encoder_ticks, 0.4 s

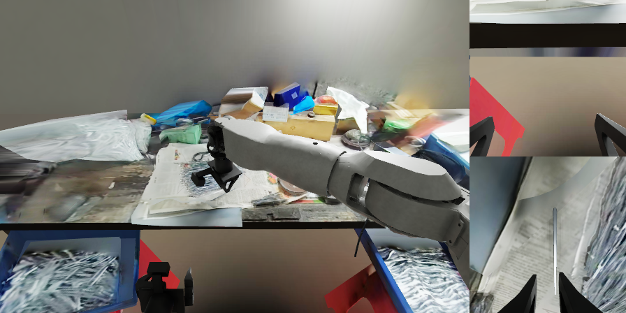R joints -77 -6 90 55 8 -16 82, 690 110 39, -1 0 -100, 83 55 -1, 19. L joints -31 3 2 -125 3 27 0, 443 243 -28, 92 1 -39, 0 -100 0, 89. Torso joints -555. Base. Camera 159 61 605, 77 2 -63, 2 -100 -2
1171,1981,3069,2669,2136,1870,2980,19,1695,2079,2075,623,2084,2359,2051,89,-555,0,0,2048

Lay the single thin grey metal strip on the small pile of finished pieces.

1171,2001,3069,2647,2136,1882,2980,21,1695,2079,2075,623,2084,2359,2051,89,-555,0,0,2048
